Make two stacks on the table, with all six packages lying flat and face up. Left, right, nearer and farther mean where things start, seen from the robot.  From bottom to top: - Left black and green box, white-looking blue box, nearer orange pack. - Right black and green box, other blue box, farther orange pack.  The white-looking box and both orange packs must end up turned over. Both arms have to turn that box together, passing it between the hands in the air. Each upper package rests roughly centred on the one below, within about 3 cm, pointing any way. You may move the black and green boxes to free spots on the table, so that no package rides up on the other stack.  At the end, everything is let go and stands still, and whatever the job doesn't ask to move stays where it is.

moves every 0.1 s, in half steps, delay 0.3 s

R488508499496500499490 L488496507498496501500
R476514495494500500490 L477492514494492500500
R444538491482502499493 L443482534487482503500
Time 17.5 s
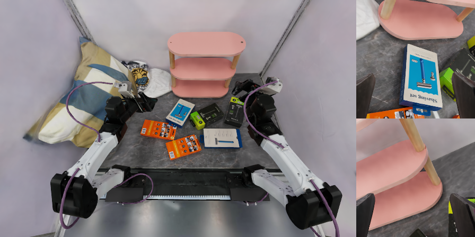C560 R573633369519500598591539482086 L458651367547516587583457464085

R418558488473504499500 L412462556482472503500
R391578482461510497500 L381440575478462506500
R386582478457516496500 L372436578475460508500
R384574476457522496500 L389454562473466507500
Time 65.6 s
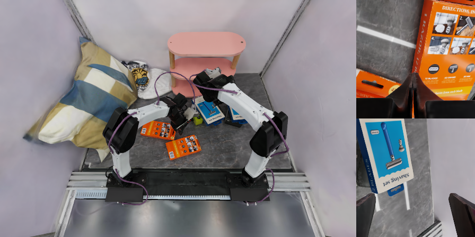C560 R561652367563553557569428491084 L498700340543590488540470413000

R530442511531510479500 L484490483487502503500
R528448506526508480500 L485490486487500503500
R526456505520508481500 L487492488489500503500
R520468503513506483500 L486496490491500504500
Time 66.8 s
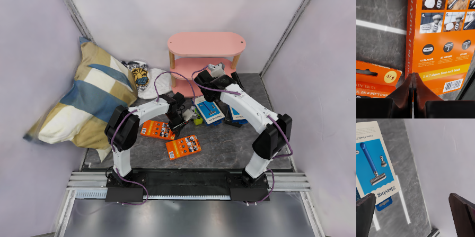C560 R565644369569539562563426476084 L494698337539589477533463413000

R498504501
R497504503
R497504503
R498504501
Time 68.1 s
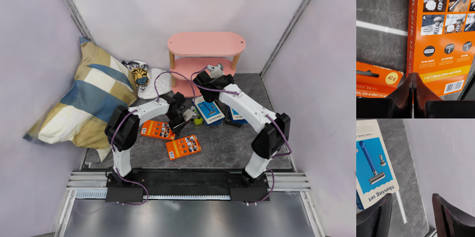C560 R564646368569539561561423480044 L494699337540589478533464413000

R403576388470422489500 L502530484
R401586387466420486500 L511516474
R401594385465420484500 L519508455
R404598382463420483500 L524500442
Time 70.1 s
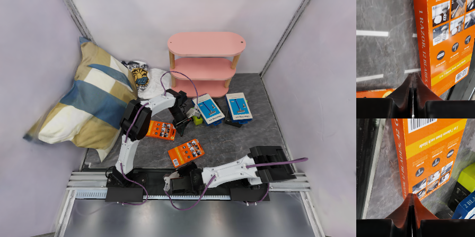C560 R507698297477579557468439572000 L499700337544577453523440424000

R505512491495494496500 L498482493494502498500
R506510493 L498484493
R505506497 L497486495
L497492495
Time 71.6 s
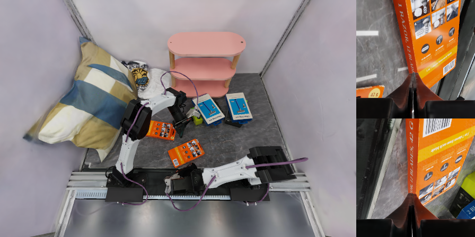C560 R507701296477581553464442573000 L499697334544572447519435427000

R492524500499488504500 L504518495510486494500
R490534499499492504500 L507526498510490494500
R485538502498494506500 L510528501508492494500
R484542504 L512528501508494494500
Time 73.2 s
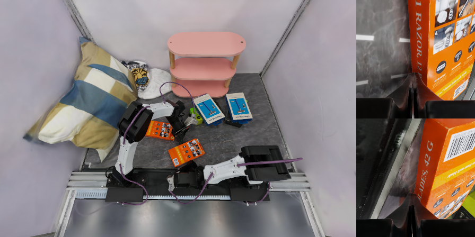C560 R507710301471581551458441569000 L498709328548573452527435429000

R480444519 L509488482
R477428525 L507488483
R472418532502502507500 L503490488
R468414541504502507500 L502492492
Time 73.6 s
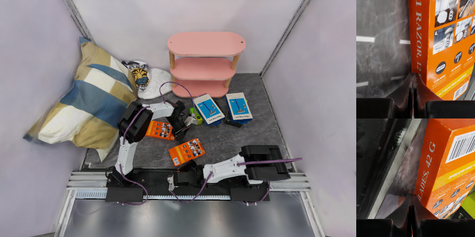C560 R507710302473582550456443569000 L499710328549573452528435429000

R463416552504502507500 L499496498
R459418559506502508500 L498498501
R454424568499500510500 L497498503
R451428571492500512500 L499500502
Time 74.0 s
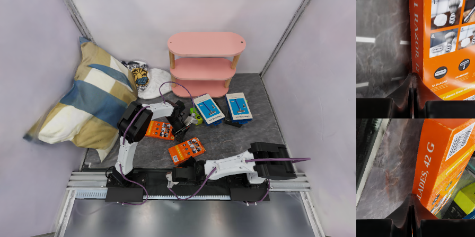C560 R506702304474584548455445571000 L499710329550573453528435429000

R451436571481498515500 L501500498
R447440570472496519500 L502500492492504500500
R446448566465494519500 L502498486489504501500
R443454563462492523500 L501498482487504501500
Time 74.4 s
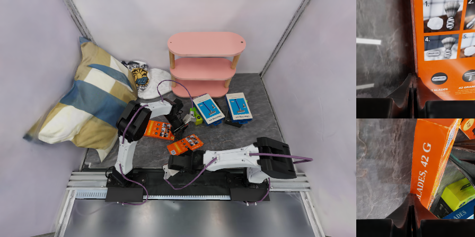C560 R503695311475586545456449574000 L497710333550575456528438427000

R446468551467490520500 L500498477487504501500
R451486540472490517500 L500496477487504501500
R462506523481490509500 L500496477487504501500
R473516509486492504500 L500496477489502501500
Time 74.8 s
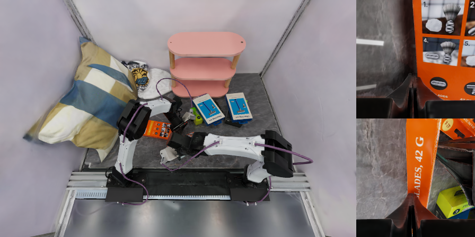C560 R500688320470591530461460583000 L496710336551575457528439426000

R481520503489492501500 L501496475489502501500
R485520502492494500500 L501496475489502501500
R486518504494496500500 L501496475489500501500
R486512506 L502498480491500502500
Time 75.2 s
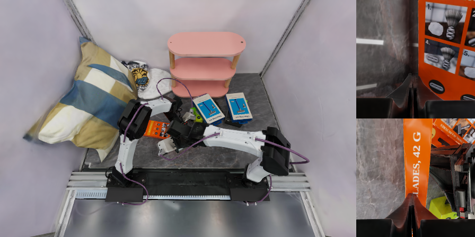C560 R496685323464591523461463584000 L496710336550575456526438426000

R488512505 L501498482491500502500
R489510501 L501498482491500502500
R493510496 L500498484491500502500
R494512492494500500500 L502498486493500502500
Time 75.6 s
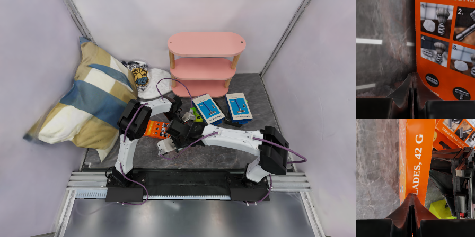C560 R496686324465591522460464584000 L496710335550574455526438426000

R496512491494500498500 L501502490
R498512491492500498500 L502502494
R501512490492500498500 L501504496
R503512490492500498500 L501504498
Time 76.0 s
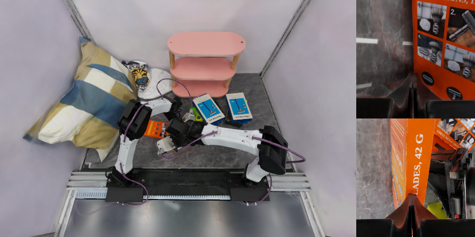C560 R495686325463590522460463584000 L496709334550573453527435429000

R503512488492500498500
R503512488492500498500
R503512488492500498500 L501504502
R505512489492500498500 L501504502
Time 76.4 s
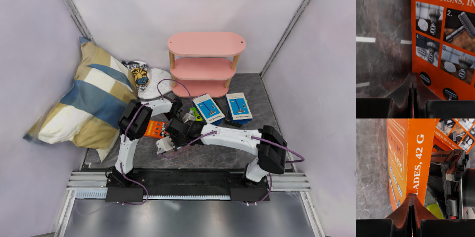C560 R494686325463590522460463584000 L496709333550572452527435429000

R503512488492500498500 L501504502
R506512487493500496500 L499502504
R506512487493500496500 L499502504
R506512487493500496500 L499502504
R505512489495500496500 L499502504
R506512487495500496500 L499502504
R506512487493500496500 L499502504
R507510490493500496500 L498502508
R507508490495500496500 L497500512
R505498489493500496500 L490496522
R506486487492500498500 L484490535
R507474491486500498500 L468478555
R507462491479500502500 L457466571
R506462502467504507540 L437444592510496494500
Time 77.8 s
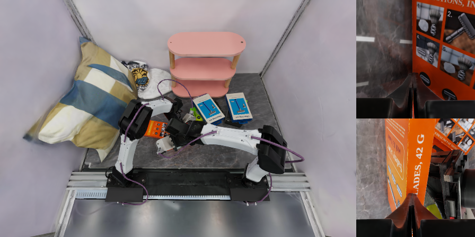C560 R494686325463590522460463584000 L496709333549572451527434430000

R508462508459506511540 L422432601512492493500
R508472508451506511540 L409414603521484491540
R507482504447504512525 L402400606526478489540
R504496495453500512521 L397388608533472484540
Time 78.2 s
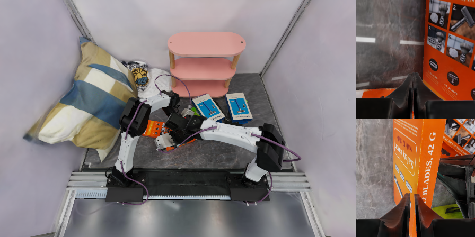C560 R494683325462592511461473588022 L493706342551572452527434430000

R503508490459498511512 L399366617543468481540
R500522484475496509500 L413360611547470480540
R496532486485496508500 L429366597545474479530
R496542491494496507500 L454398562533484484508
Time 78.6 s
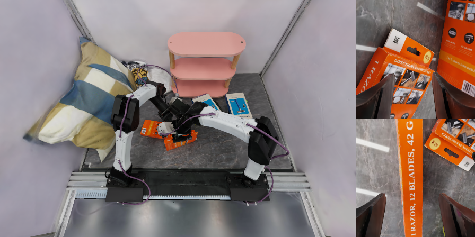C560 R495684329458590491467494594061 L480697356560572464534437430048

R497552495498496506500 L471426538524492488500
R498548501503496505460 L481444522517496492500
R496538505505498505460 L487450517516498494500
R494518507507498506460 L486450519518498495500
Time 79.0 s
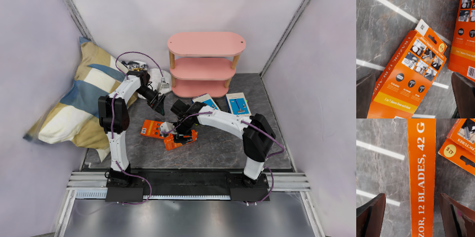C560 R495690326456588481467504594061 L470685369568571484540445427084

R496506505505498505476 L486454519518498495500
R498504506505498504477 L486454519518498495500
R496504505507498504479 L486454519518498495500
R496498505507498504479 L487456517516498496500
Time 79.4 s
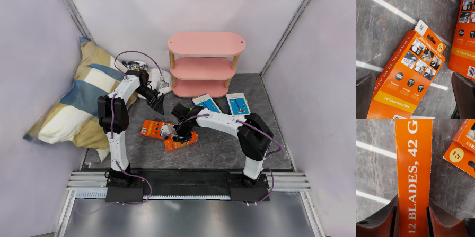C560 R495696326456587480466505594022 L470684369569571484540445427084

R496492505507498504479 L490464512514498496500
R498468508507500504490 L495480505507500498500
R500444508505500505490
R509404519499512510490 L501510498
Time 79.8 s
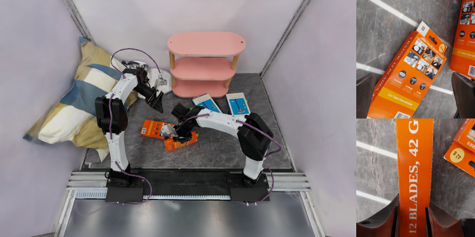C560 R495696326456587480467505594021 L469679371570570489540448424084

R518366532494526515490 L501514498
R535342551485548525490 L502514501
R552328558477566531490 L502512501
R564332560469580537490 L502512501
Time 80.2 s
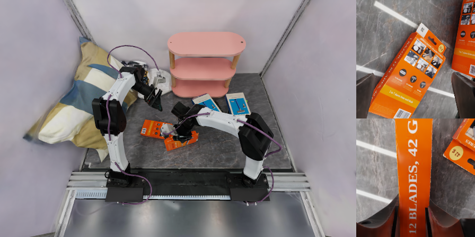C560 R496693327455587479468506595021 L468676372571570491539450422084

R565344558464586540490 L500512500
R561366557459590543490 L502512501
R557384557457590544490 L500512500
R553400563460592545490 L501510498
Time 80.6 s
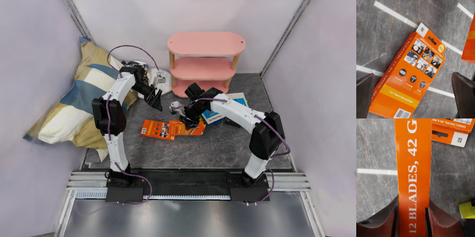C560 R504676340440579488501515599021 L468676372571570491539450422084

R553412565462592546490 L501508498
R553432565462592546490 L501504498
R551442570464592546490
R551458577466594547490
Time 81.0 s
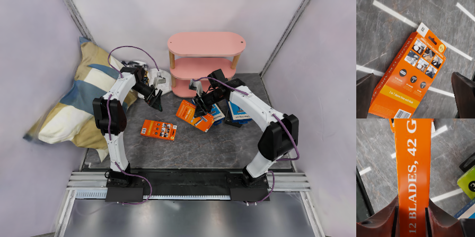C560 R516665352427568505541539582021 L468677372571570490539450423084

R554468583471596546490
R553486585473594544490
R555498592478594542490
R549512586486584534490
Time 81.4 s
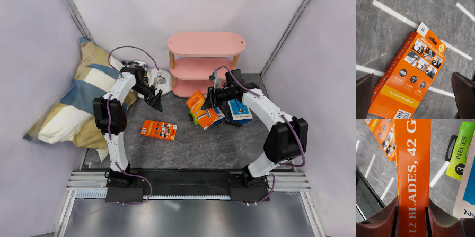C560 R526666362424560526564563543021 L468677372571570490539450423084

R544522581492572527490
R528518564503550518490
R518516553509534511490
R511506541513522506490
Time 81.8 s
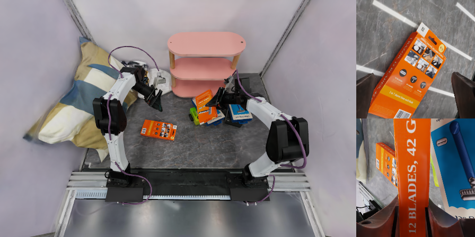C560 R535674370430556545562578500021 L468677372571570490539450423084

R510500532512516501490
R512496524511514499490
R512494518509512496490
R513494514507510496490
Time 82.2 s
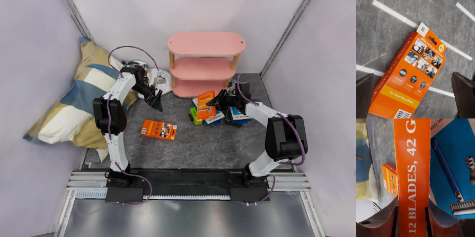C560 R536679375433552553556582490021 L468677372571570490539450423084

R511494513507510496490
R511494511505510495490
R510494509505508495490
R509492507505506497490
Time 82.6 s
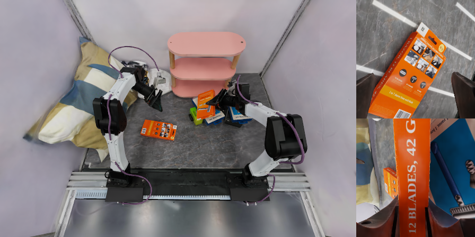C560 R536679376434551555555583490021 L468678372571570490539449423084

R505492504
R504490501
R501490498
R499490498
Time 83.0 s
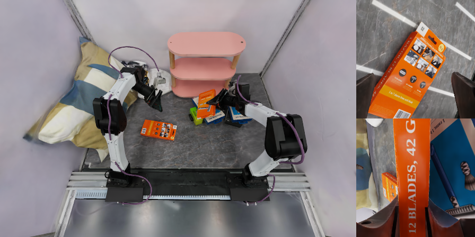C560 R537679378436551558556582490021 L468678371571570490539449423084

R499492498
R497494497
R497494497
R497494497
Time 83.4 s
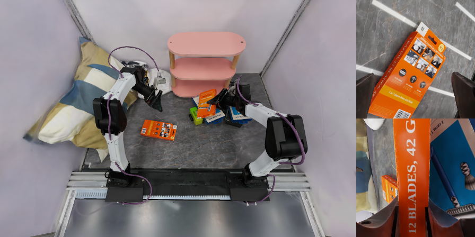C560 R538679378437551559557582490021 L468678371571570490539449423084

R497496497
R497496497
R499498498
R496498499
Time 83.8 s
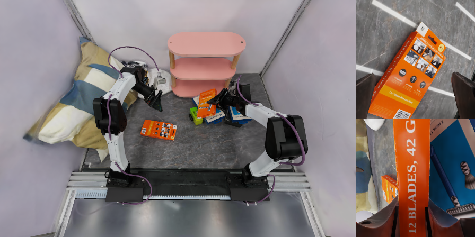C560 R538679378438551559557582490021 L468678371571570490539449423084

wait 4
R498498501 L498504493507502504460
R498498506504498501490 L496508486512504510460
R499498512 L491518466533508524460
R500500516508498500490 L487508459557514533460
R501502519508498500490 L486502446585522545460
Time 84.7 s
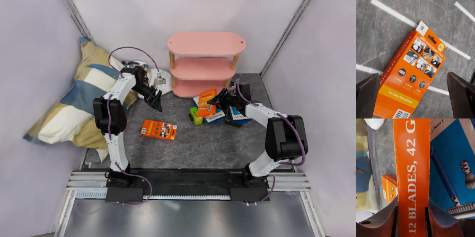C560 R538679378437551559557582490021 L468680370570570488540448424060

R503504519508500500490 L486500454604526552474
R512508518508500500534 L481514465613526556500
R520510516506500500534 L475524477614526559500
R534516512504500499531 L475524487616524559500
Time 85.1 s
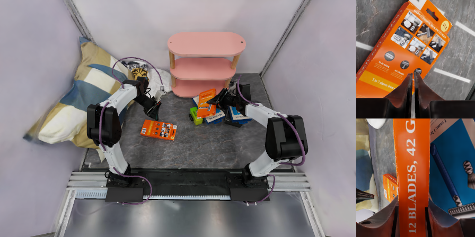C560 R537678378436550559556582491021 L465686355556582493541465416001

R542524506 L475518493616522559500
R545530502 L476506495615520555500
R547536496 L480496498613516550500
R547534495 L485482510597508538500
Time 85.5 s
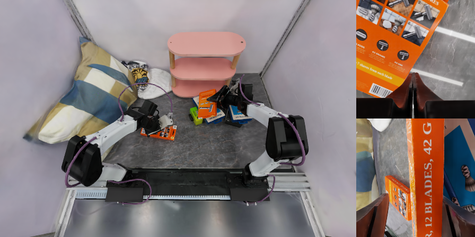C560 R540677379436548560555583492053 L461695337532592522524515404000

R550530493 L491470518584500526500
R546512490499494496500 L499456535562492509500
R541498487498492493500 L504454538545488496500
R511464484501482490460 L507456535530486490500
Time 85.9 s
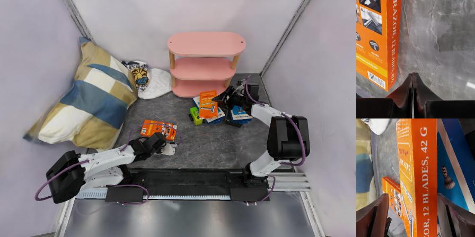C560 R548678379437547562555583493053 L458703328515583554495555417000

R482426489508472486460 L509464527522490489500
R434394492518456480460 L511470522517492490500
R396384485523446477484 L511472520517494490500
R358408475524434473490 L512476518513494489500
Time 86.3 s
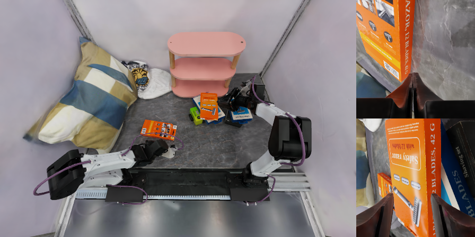C560 R553677377436549559556582492029 L457701330510574567492567426000

R345438469523428471500 L511482511511496491500
R344480473523426469500 L509488507506498493500
R343518481522426467500 L505494504
R345562484522426467500
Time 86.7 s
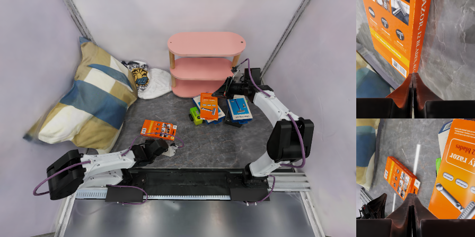C560 R536657377426547548562576521000 L457698332510570571496572430000

R347580484525426470500
R354596488530428473500
R358606494534430476500
R366622496535432481500
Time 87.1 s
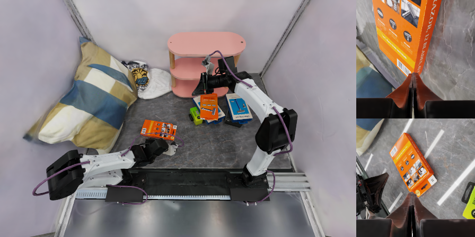C560 R509653373417550524554564555000 L458697332511568573498573432000

R373634496535434485500
R385648495532438488500
R392656493530442490500
R408650495527448493500
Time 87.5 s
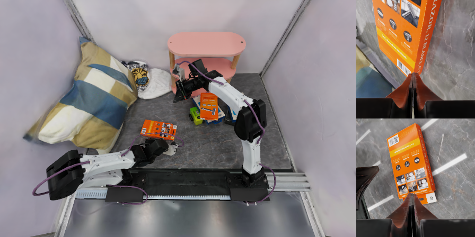C560 R485665371416555502534549580000 L458697332511568573498573432000

R421644494522454496500
R446612493516464496500
R465584492511474497500
R486552492507482498500
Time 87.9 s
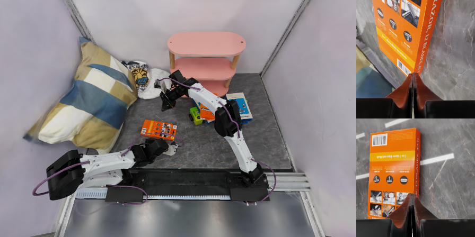C560 R467686370420559487512536592000 L458697332511568573498573432000

R496530493502488499500
R498522493501492498500
R498524493499494498500
R498532491497494497500
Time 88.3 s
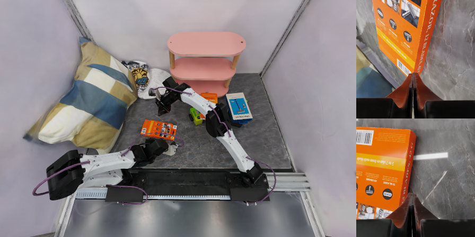C560 R462696370422560482501530595000 L458697332511568573498573432000

R498534491497494497500
R498532491497496497500
R500524492
R498508493
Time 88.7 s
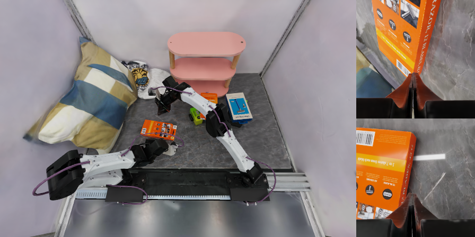C560 R462695370422560482500529596000 L458697332511568573498573432000

R499500496
hold
hold
hold
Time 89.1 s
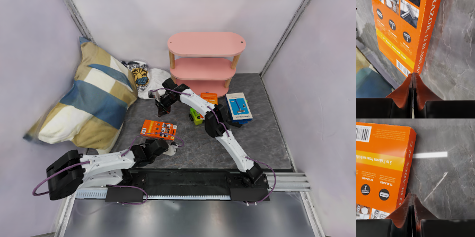C560 R462699369423561480498530595000 L458697332511568573498573432000

hold
R499496502
R499492504
R499492504
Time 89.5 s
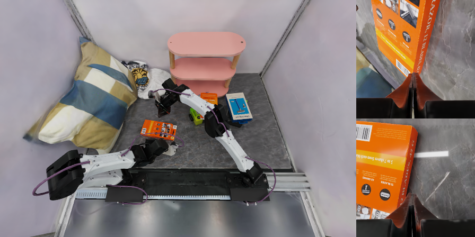C560 R462700369424561479498531595000 L458698332511568572498573432000

R499492504
R499496502 L502504501
R499500502 L502508501
R501512498 L503522503
R501516498 L503536503
R499522496 L505550505
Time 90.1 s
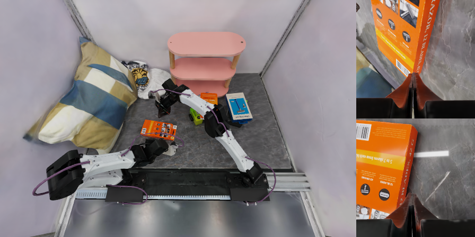C560 R462701369424561479498531595000 L458698332511568572498573432000

R496512499505500504500 L503558503
R491494504509500507500 L499554504
R500500500500500500500 L500500500500500500500
R500500500 L500500500500500500500
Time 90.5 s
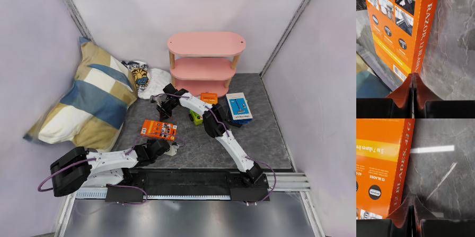C560 R463709367425562477499534594000 L459701333511568572497573432000

L498496499
L498504499
L496506499
L496506499
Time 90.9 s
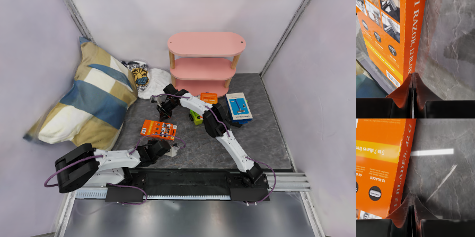C560 R463709367424561477498534594000 L459704333511569572496572431000

L496506499
R501504502 L496506499
R502510501 L496506499
R502514501 L496506499
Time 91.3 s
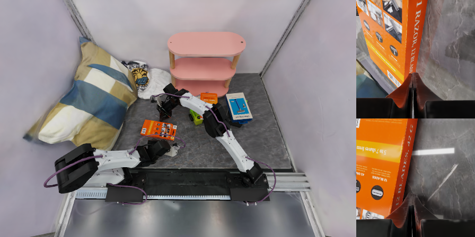C560 R463708367424561476498534594000 L460703333511569572496573431000

R502514501 L498504499
R500510500
hold
hold
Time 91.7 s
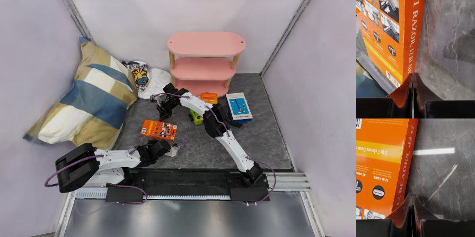C560 R463708367425561476498534594000 L459704333510569572495572431000

hold
R495500503506500502500 L499506504
R489502501510500503500 L498510506501498496500
R487504501512500503500 L498512506
R490506497508500502500 L496514507
R496510493506500500500 L494520507
